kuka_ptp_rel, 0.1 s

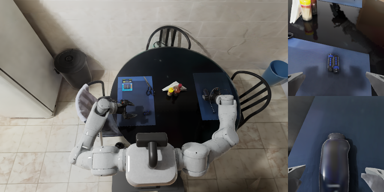R joints -53 -35 51 -44 43 24 33, 542 -527 34, 64 11 -76, 17 -99 0, 77. L joints 80 -50 -73 -100 -11 26 -67, 388 84 110, 15 -81 -57, -97 -23 8, 78. Camera -102 48 1272, 46 -3 -89, -2 -100 2

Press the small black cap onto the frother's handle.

R: PTP_REL {A1 -3.54, A2 4.22, A3 2.10, A4 -5.88, A5 3.22, A6 1.83, A7 -1.32}
R: GRIP(78.5)
L: GRIP(78.8)
